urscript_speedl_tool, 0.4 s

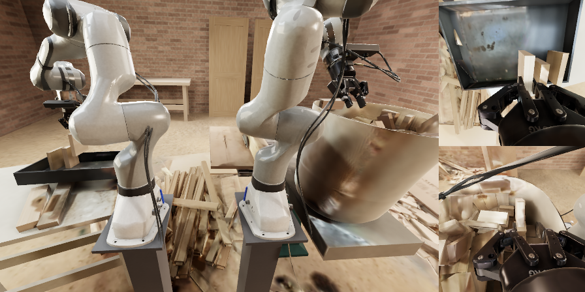R 466 146 632, 10 64 -76, -99 0 -12, 45. L -723 406 894, 2 98 -19, -99 0 -12, 18. Camera 533, 1 45 89, 100 -3 0

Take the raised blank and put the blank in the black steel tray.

speedl(in_tool([0.001, -0.001, 0.013, 0.00, 0.00, 0.00]), a=5) # right
rq_move(126) # right
speedl(in_tool([0.000, 0.001, 0.013, 0.00, 0.00, 0.00]), a=5) # left
rq_move(253) # left
